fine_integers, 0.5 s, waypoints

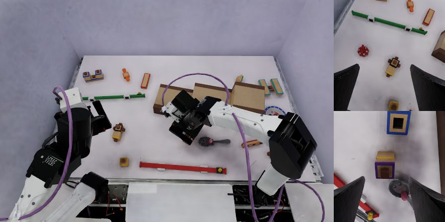R 227 -43 69, 17 25 -95, 84 -54 1, 70. L 211 303 248, 88 22 -41, 28 -95 9, 82. Camera -110 32 836, 51 2 -86, 1 -100 -2
22714,-4323,6888,-26088,-14284,-4099,7021,21114,30270,24787,-25363,-4485,-16608,8220

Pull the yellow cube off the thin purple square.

22779,-3711,4954,-26110,-14136,-4043,7004,21118,30269,24800,-25361,-4488,-16615,8220
